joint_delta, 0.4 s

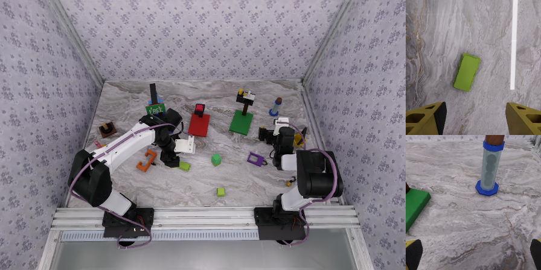R joints -3 88 21 41 2 -1, 379 -331 70, 89 -9 -45, -8 -100 4, 93. L joints -36 88 68 -63 16 56, 214 106 117, -6 -28 -96, -100 2 6, 51. Camera -169 -1 957, 50 0 -86, 0 -100 -1

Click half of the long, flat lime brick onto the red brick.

L585564469535580723501
